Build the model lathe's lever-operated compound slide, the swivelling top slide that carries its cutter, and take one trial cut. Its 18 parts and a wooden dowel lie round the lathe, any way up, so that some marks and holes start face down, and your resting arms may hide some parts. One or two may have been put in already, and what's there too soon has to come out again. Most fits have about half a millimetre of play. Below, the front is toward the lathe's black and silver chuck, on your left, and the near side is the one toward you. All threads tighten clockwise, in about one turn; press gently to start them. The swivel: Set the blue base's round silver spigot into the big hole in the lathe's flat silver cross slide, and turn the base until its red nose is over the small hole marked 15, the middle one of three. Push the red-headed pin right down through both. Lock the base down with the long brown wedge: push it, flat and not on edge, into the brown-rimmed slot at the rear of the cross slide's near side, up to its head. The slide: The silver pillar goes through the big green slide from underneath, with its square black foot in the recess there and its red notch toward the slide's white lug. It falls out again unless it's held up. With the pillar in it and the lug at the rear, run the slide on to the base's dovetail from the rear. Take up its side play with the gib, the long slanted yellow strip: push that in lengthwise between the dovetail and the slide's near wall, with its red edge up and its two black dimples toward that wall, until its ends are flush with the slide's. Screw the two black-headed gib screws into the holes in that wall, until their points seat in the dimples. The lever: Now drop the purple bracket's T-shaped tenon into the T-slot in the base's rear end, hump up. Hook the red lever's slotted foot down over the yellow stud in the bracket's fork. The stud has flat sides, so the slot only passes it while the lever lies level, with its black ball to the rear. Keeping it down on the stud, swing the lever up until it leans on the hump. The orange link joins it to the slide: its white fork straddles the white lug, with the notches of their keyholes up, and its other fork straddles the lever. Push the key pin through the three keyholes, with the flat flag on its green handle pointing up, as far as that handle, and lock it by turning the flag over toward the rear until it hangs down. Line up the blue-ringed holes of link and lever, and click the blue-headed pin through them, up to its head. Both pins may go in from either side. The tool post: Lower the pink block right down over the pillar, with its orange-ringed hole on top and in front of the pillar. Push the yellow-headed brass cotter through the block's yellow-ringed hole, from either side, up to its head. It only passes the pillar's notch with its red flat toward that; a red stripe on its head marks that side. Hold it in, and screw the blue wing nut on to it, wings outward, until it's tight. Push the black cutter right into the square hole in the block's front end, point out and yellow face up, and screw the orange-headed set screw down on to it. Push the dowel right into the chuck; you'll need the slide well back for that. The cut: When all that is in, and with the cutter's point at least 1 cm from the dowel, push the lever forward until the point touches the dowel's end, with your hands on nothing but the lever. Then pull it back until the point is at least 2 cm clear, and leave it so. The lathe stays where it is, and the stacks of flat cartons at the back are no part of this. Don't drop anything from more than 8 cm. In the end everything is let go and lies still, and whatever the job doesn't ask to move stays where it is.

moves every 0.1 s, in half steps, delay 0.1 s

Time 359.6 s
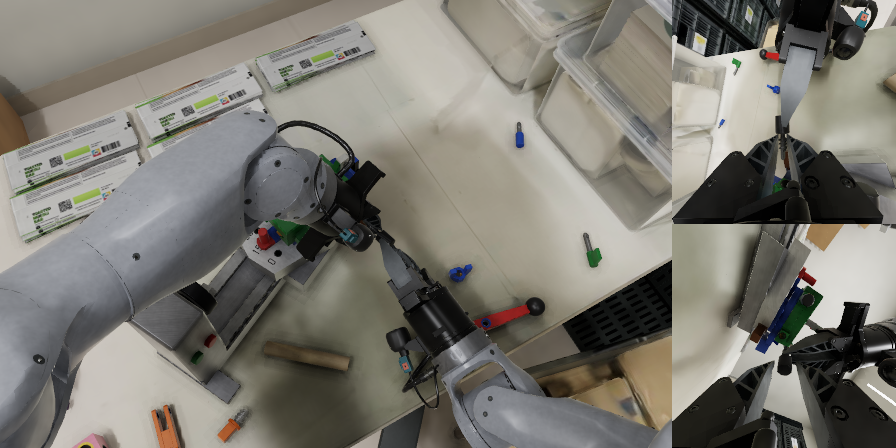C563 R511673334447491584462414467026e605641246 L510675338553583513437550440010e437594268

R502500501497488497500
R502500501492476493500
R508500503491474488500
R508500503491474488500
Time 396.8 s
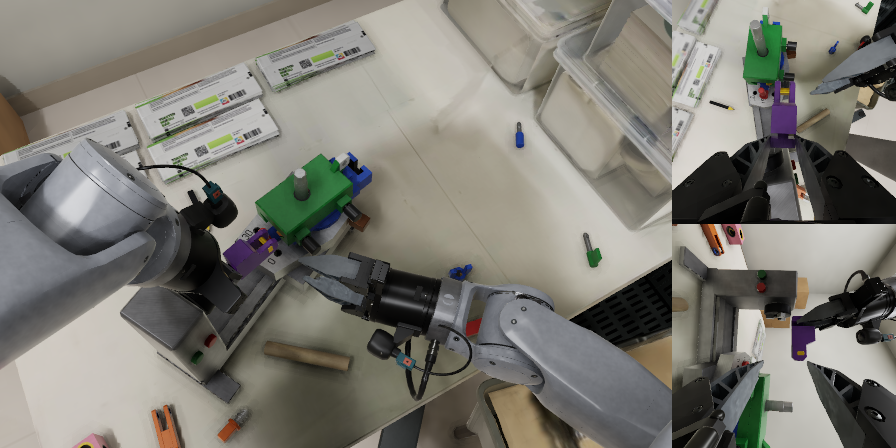C563 R485659318405501532498400499054e602644245 L464657314521596521573499431028e421554242

L526520511499508502490
L524514510502508501490
L518510508502506501490
L516508508
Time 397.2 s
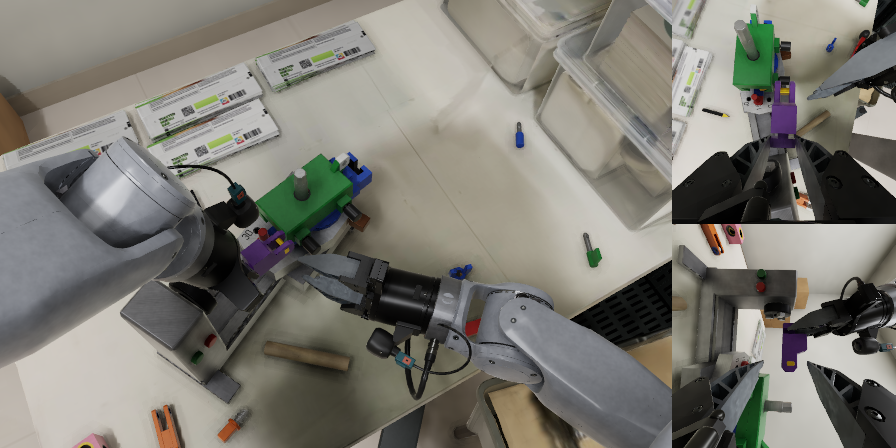C563 R485659318405501532498400498054e602644246 L468660315521596520569500428028e424555247

L513506506499504502490
L513506506
L511506506
L509506503502504501490
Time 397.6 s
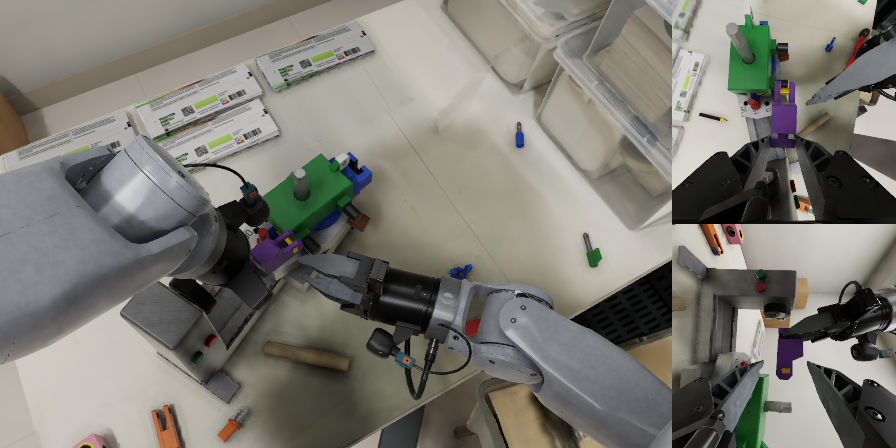C563 R485659318405501532498400498054e602644246 L470662317520596519568500427028e425556249

L509504503
L509504503
L508502503
L504500501
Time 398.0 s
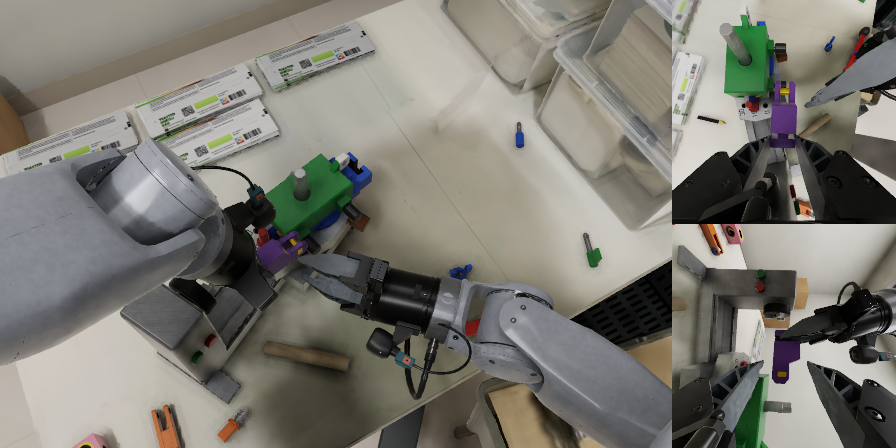C563 R485659318405501532498400498054e602644246 L472663317520596519567501426028e426556250

L503498503
L503498503
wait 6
R483500505500502500500
R471500509
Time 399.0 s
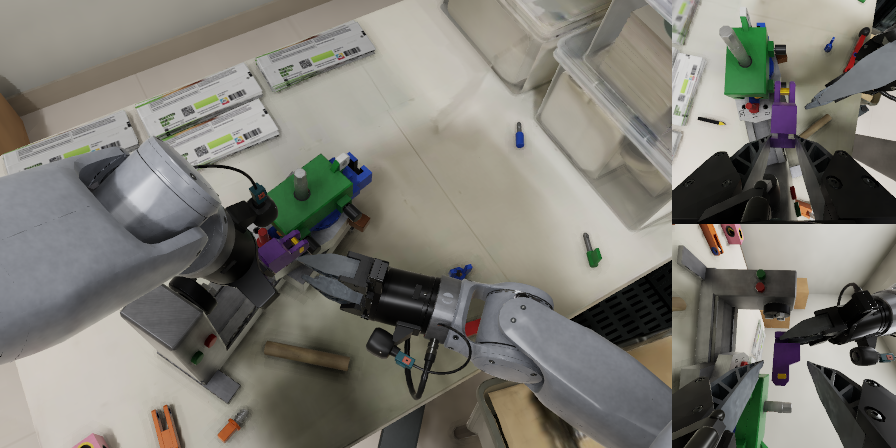C563 R484659318405501532498400498054e601644246 L472663317520596520567501426028e426556250

R471498511502504501500
R476500513
R482500509
R487500508
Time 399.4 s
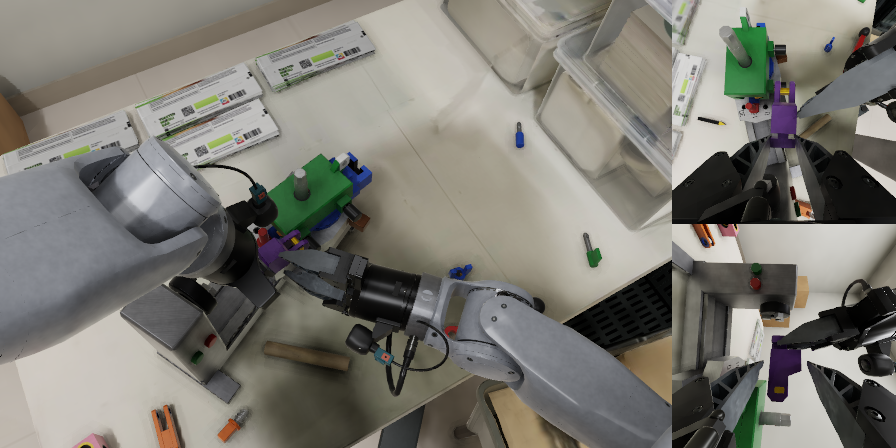C563 R479659320406501533499400498054e598647247 L472663317520596520567501426028e426556250

R489502507
R492502506
R494502506
R492504506
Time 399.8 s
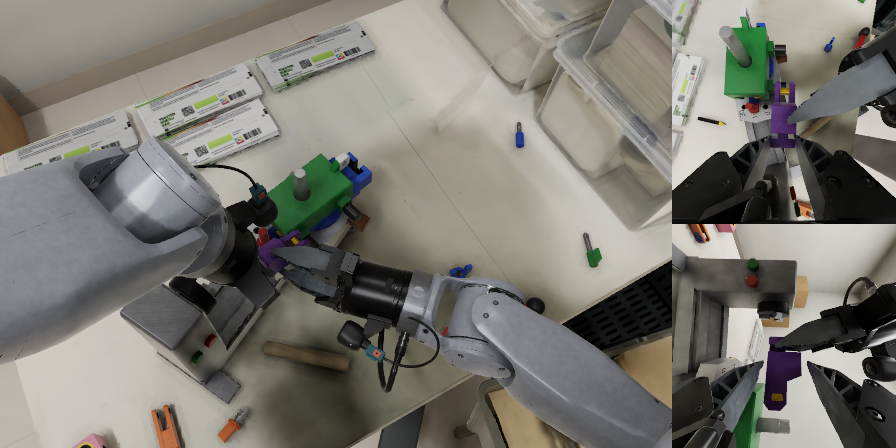C563 R476658321406501533499400498054e596648249 L472663317520596520567501426028e426556250

R490504505
R492502506
R496502505500502500460
R499502504500502500460
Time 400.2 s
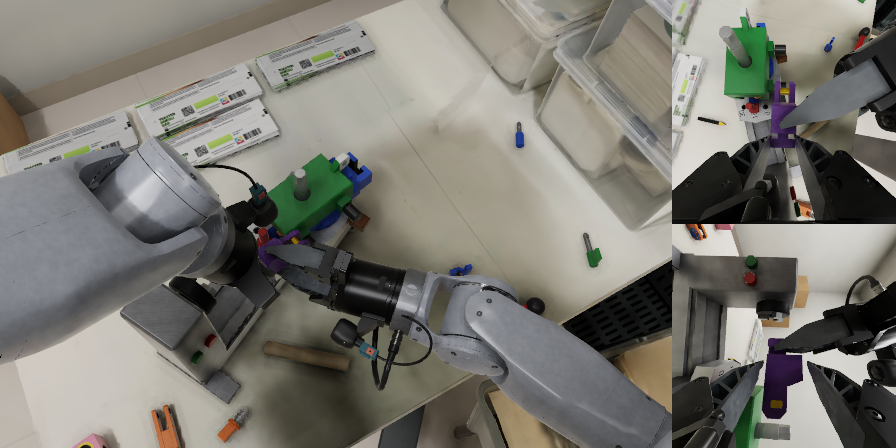C563 R475658321406501533498400498047e594649249 L472663317520596520567501426028e426556250

R500502500500502500460
R500502500500502500460
R502502501500502500460
hold
